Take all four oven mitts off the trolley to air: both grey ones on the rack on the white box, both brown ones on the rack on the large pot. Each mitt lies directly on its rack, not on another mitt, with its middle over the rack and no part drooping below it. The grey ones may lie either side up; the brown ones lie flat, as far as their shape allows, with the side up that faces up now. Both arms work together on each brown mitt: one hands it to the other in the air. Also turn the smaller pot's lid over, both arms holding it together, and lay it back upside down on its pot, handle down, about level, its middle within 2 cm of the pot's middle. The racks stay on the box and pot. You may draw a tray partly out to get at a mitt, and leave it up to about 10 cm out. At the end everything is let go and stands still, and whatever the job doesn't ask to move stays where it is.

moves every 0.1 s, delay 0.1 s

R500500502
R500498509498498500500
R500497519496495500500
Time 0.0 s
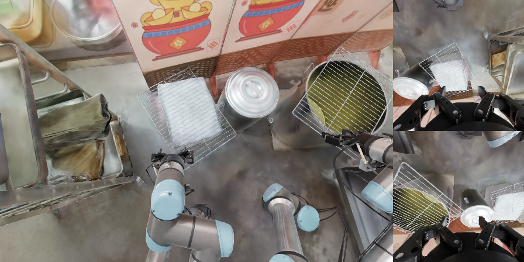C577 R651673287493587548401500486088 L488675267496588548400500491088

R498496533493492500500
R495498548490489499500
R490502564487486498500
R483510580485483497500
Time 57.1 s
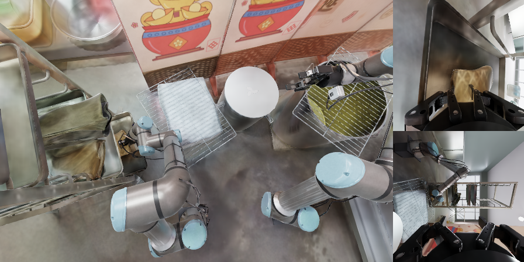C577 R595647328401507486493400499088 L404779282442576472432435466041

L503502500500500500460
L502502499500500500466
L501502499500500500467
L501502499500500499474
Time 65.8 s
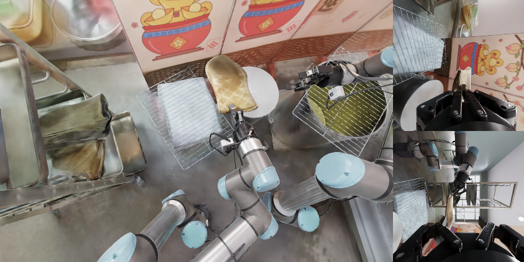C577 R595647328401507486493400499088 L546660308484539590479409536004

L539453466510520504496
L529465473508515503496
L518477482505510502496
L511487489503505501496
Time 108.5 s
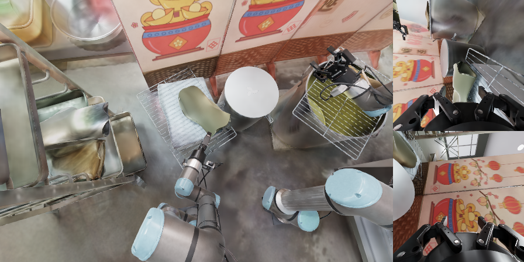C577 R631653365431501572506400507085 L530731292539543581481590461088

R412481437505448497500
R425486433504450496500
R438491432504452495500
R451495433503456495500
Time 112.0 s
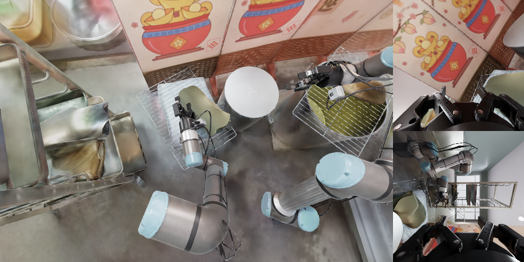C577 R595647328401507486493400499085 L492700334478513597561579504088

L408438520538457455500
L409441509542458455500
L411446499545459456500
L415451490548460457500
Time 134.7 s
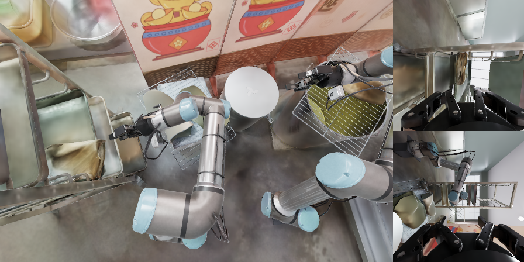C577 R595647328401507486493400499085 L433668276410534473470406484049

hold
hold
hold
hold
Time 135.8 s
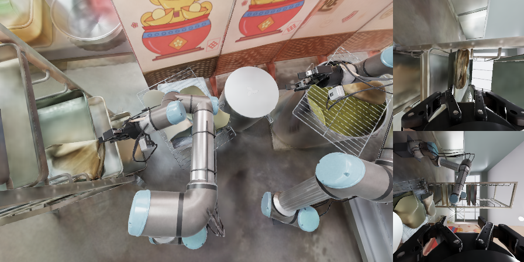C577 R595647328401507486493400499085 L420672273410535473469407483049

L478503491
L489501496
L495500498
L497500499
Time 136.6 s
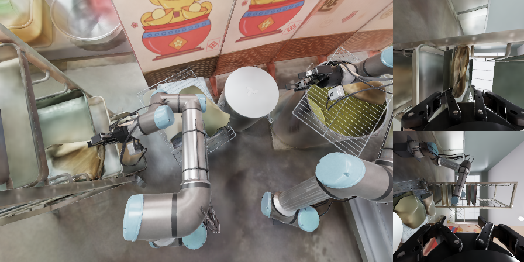C577 R595647328401507486493400499085 L412673270410534473469406483049

hold
L501500501500500500460
L501500501500500500460
L501500500500500500460
hold
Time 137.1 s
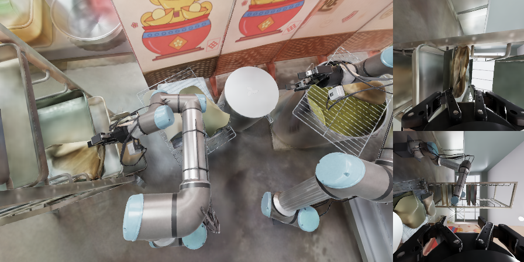C577 R595647328401507486493400499085 L412673270410534473469406483042

L501500500500500500464
L500500500500500500478
L500500500500500500480
L500500500500500500480
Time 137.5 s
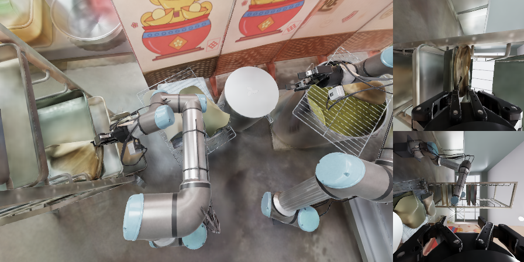C577 R595647328401507486493400499085 L412673270410534473469406483020

L500500500500500500480
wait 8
L499500501
L499500502
L498500505
L497500508
L495500511
L494500514
L493500516
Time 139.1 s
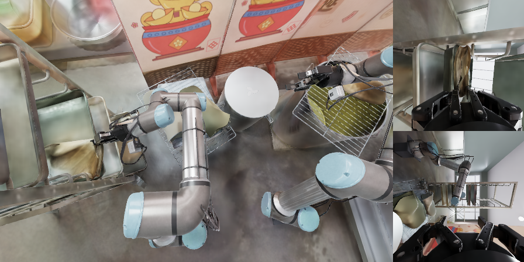C577 R595647328401507486493400499085 L412673272410534473469406483020

L493499518
L493499518
L493499518
L494497517
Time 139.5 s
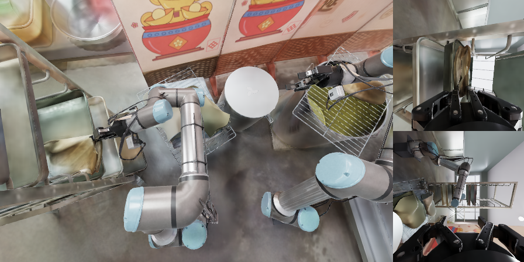C577 R595647328401507486493400499085 L410673276410534473469406483020

L495496516
L497492513
L499489511
L501486509
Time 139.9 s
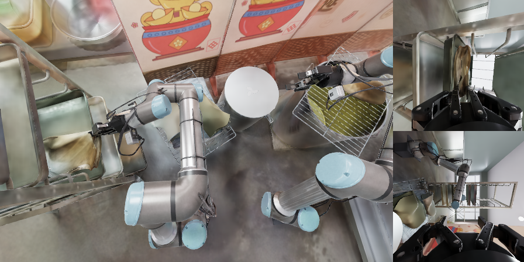C577 R595647328401507486493400499085 L409672279410535473469406483020

L503484507
L504483507
L505483506
L505482506
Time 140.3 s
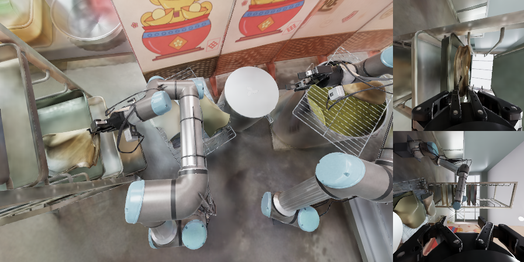C577 R595647328401507486493400499085 L410668281410534473469406483020

L506482506
L506482506
L506482505
L506482505
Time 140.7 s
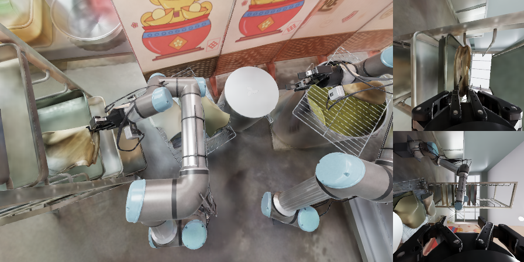C577 R595647328401507486493400499085 L411664283410534473469406483020

L506482505
L505483505
L505484505
L504487504
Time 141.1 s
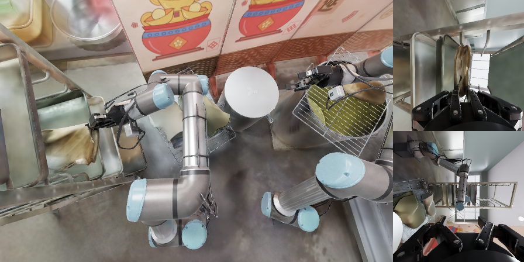C577 R595647328401507486493400499085 L413659284410534473469406483020

L503490503
L502493502
L501496501
L500498501
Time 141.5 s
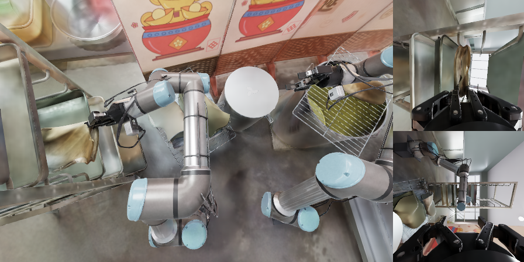C577 R595647328401507486493400499085 L413657284410534473469406483020

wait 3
L503498503500502501490
L513494509499505503490
L528488519499510505490
L547480531499516508490
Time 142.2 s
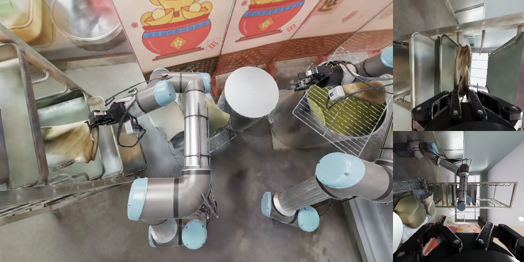C577 R595647328401507486493400499085 L415656286409533475470406484020

L568472542499523511490
L590467552500530514490
L611463559501537516490
L592471546502531513490
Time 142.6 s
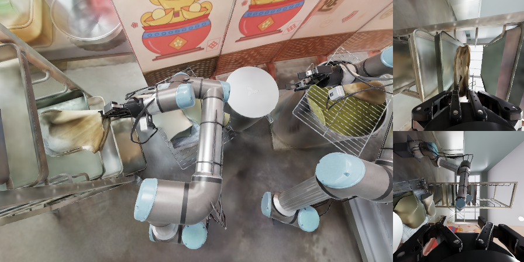C577 R595647328401507486493400499085 L429651295404526490475404490020

L607471547503536514490
L624472546504541514490
L602478536503534511490
L624479535504540511490
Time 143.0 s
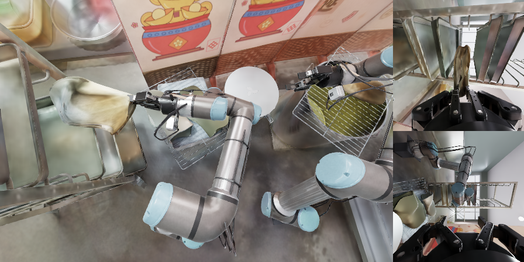C577 R595647328401507486493400499085 L459643309404512524486401494020

L642483530505546511490
L617488521505538508490
L636492515505544508490
L650497505505548507490
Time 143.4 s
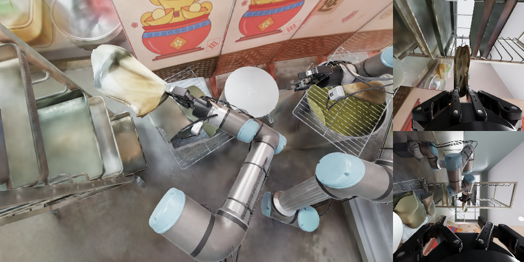C577 R595647328401507486493400499085 L485639315414504551492401494020

L621499500504539505490
L635505491504544505490
L641512479503547504490
L612511480502538503490
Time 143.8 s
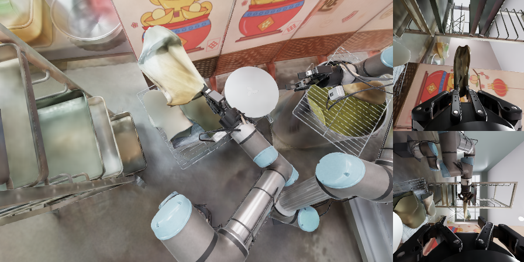C577 R595647328401507486493400499085 L517639316438498578495400493020

L618517470501540502490
L616521462500540501490
L616525455500541501490
L608526452499539500490
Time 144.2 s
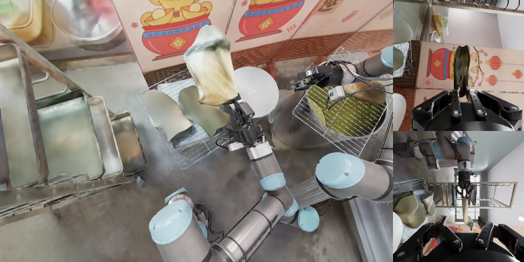C577 R595647328401507486493400499085 L546642309467496594495400493020

L590525455499534500490
L566520463499525500490
L541514475499516500490
L523508484499509500490
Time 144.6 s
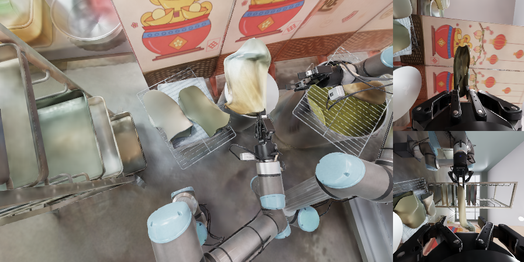C577 R595647328401507486493400499085 L569648299496496600493400496020

L511504492500505500490
L504502496
L501501498
hold
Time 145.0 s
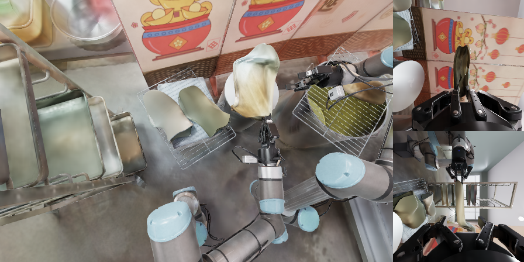C577 R595647328401507486493400499085 L574650296501497600493400497020

hold
hold
hold
hold
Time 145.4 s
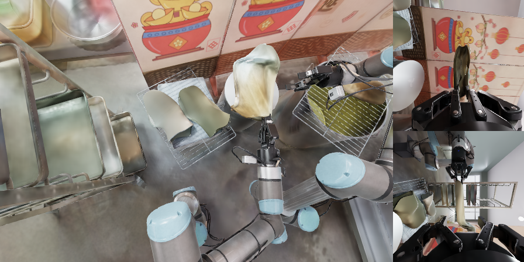C577 R595647328401507486493400499085 L574650296502496600493400496020

R493502500
R473505500500504499500
R449509499500508499500
R428510495500511499500
R421509491500513500500
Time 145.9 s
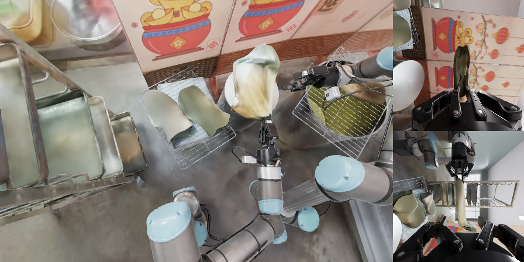C577 R590648328401508488492400500085 L573650296502496600493400496020

R430507490500511501500
R450504491500508502500
R469501493501505501500
R484500496
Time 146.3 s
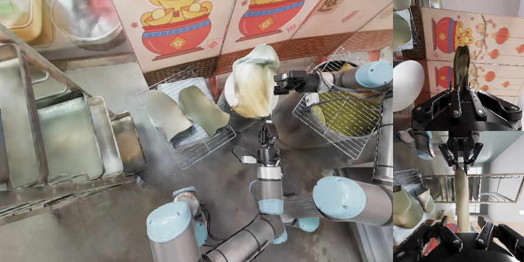C577 R573650326400507498493400500085 L573650296502496600493400496020

R492500497
R496500498
R498500499
hold
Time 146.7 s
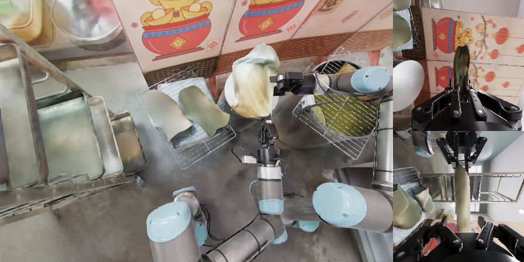C577 R571650326400507499493400500085 L573650296502496600493400496020

hold
hold
hold
R501500500499500500460
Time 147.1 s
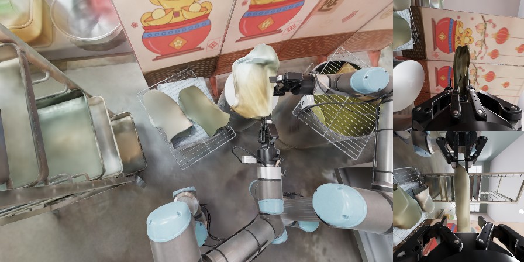C577 R570650326400507500493400499085 L573650296502496600493400496020

R501500500499500500460
R501500500499500500460
hold
R500500501500500500460
